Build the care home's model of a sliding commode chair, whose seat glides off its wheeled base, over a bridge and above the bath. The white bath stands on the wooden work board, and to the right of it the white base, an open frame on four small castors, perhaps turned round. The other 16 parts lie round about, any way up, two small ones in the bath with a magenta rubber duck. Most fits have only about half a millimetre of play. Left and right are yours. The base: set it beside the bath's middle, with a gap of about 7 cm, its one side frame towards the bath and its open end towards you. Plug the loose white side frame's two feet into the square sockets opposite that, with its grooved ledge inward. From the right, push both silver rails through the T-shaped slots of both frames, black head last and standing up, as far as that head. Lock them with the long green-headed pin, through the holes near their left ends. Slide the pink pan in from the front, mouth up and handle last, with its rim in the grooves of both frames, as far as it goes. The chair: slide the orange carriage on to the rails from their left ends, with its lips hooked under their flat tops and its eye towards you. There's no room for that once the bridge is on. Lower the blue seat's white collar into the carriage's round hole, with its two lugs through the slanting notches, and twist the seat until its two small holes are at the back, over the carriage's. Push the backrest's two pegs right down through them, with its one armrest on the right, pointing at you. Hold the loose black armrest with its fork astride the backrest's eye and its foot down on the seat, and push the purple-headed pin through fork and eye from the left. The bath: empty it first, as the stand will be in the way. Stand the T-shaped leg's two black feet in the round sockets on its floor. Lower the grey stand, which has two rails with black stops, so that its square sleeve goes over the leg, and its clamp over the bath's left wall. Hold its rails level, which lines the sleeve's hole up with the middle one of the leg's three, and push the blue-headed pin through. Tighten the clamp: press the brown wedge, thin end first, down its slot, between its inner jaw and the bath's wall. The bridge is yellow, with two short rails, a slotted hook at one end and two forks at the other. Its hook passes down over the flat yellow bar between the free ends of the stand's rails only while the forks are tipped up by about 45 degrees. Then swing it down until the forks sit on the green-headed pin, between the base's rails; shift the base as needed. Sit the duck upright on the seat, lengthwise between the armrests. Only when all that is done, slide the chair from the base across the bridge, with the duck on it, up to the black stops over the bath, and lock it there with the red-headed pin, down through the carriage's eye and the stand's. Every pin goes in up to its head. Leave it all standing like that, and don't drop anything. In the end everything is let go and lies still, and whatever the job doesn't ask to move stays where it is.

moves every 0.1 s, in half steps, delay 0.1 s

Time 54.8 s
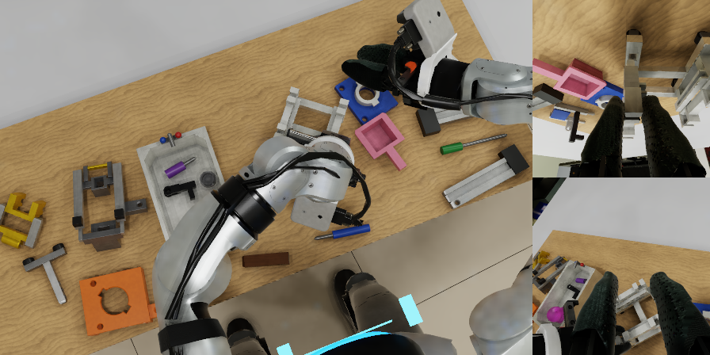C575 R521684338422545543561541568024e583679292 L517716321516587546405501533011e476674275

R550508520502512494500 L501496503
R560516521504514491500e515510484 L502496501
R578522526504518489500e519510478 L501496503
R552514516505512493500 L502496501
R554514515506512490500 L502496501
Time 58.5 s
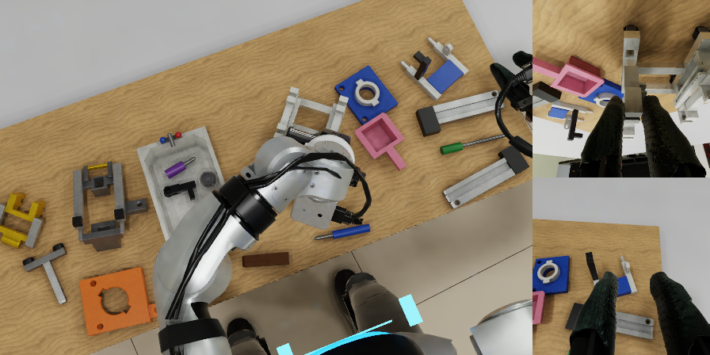C575 R570700344459548578589501546024e598684266 L516716322515587548405499533011e476674275

L497508501
L500506500
L498504499
L498504499
L499504497
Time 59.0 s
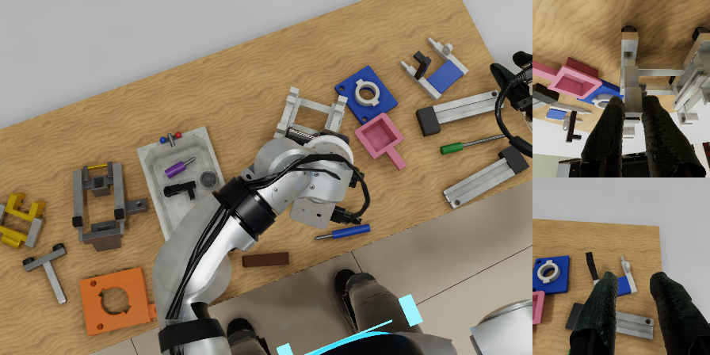C575 R570700344459548578589501546024e598684266 L516717322515586548405498533011e476675275

L499504497
L499504497
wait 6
L500502500
L500504500
L500506500
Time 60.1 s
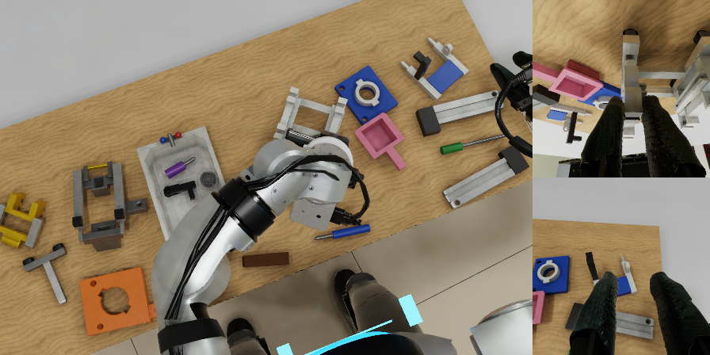C575 R570700344459548578589501546024e598684266 L516717322516586548405499532011e476675275

L500508500
L500510500
L499506502
L500506500
L498506499
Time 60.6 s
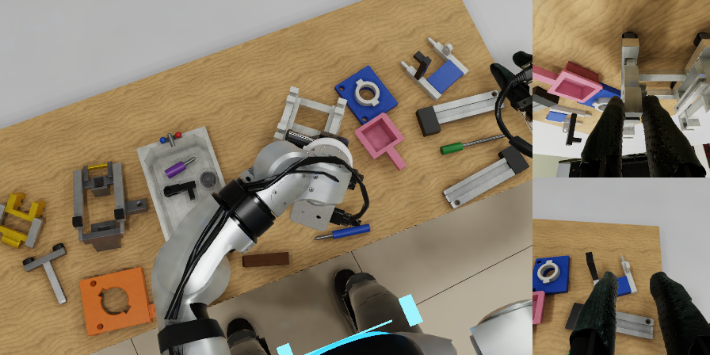C575 R570700344459548578589501546024e598684266 L516718322516586548405499533011e476676275

L498506499
L498506499
L498506499
L498506499
L498506499
L498506499
L498506499
L498504499
L498504499
L498506499
L498502499
L498496499
L499494497
L499490497
L501490498
L502490501
L502490501
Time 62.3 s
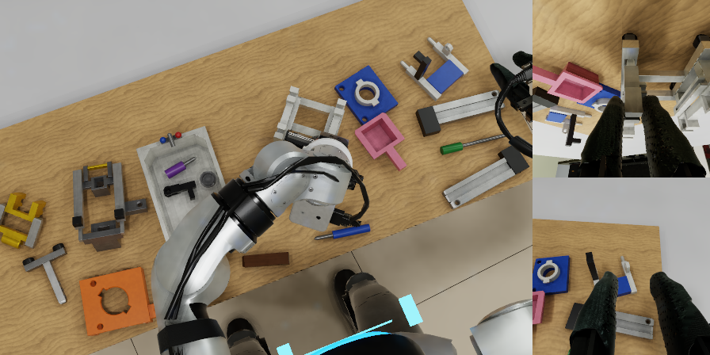C575 R570700344459548578589501546024e598684266 L516718322515587548405499532011e476676275

L502492501
L504492501
L502492501
L502492501
L502492501
L502492501
L502492501
L502492501
L502492501
L502492501
L503490503
L505490504500498500490
L505492504
L506494502
L506494500
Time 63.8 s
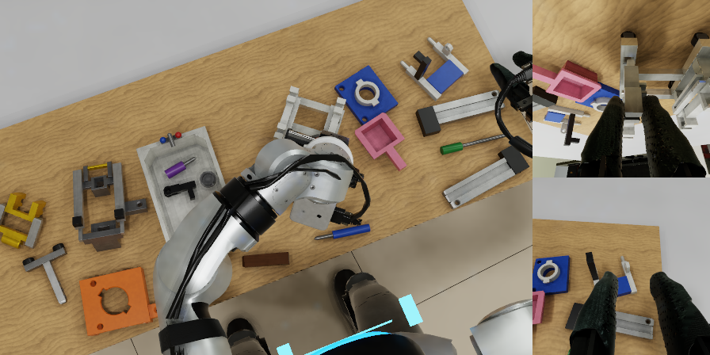C575 R570700344459548578589501546024e598684266 L516718322514587547405498532011e476675275

L506494500
L506494500
L504494501
L504494501
L504494500
L504494500
L504494501
L504494501
L504496501
L504496500
L504496501
L504496501
L504496501
L504496501
L504496501
L504496500
L504496501
L504496501
L504496501
L504496501
L504496501
L502496501
L502496501
L502496501
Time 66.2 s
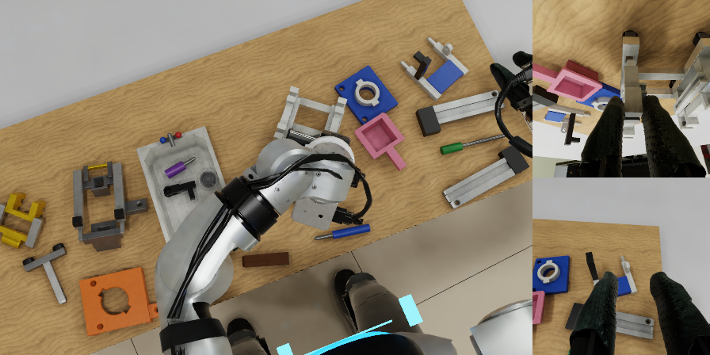C575 R570700344459548578589501546024e598684266 L516717322514587548405498531011e477675275

L502496501
L502496501
L502496501
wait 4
L502500501
L500504500
L500506500
L500508500
L498512499
L498514499
L498512499
L498508499
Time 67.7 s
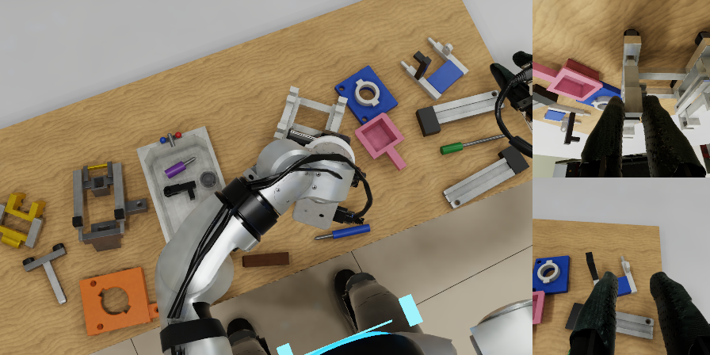C575 R570700344459548578589501546024e598684266 L517718323515586548405499531011e477675275

L499508497
L499508497
L499508497
L499508497
L499508497
L499508497
L499508497
L497508497
L499508497
L499506497
